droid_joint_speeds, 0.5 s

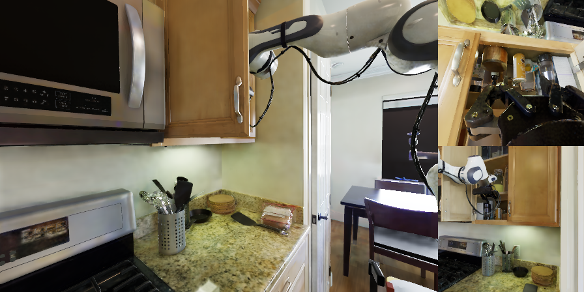R joints 17 4 -17 -88 14 139 -16, 742 28 654, 73 12 -67, -17 99 -1, 73. Camera 165 602 491, 67 -74 -3, -74 -67 -2

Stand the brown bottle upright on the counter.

[-0.05, 0.45, 0.00, 0.40, 0.24, 0.00, -0.14, 0.17]
